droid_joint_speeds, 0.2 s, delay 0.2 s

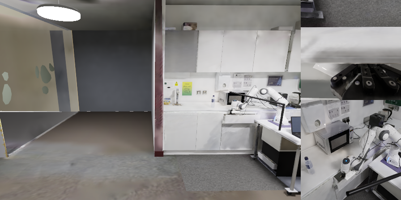R joints 65 49 11 -90 -30 139 92, 668 -219 -149, -1 -19 -98, 100 4 -2, 0. Camera 2028 2629 789, 2 -98 -21, -100 -2 0

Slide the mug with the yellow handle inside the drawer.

[0.25, -0.05, -0.30, -0.15, -0.36, 0.11, 0.39, 1.00]
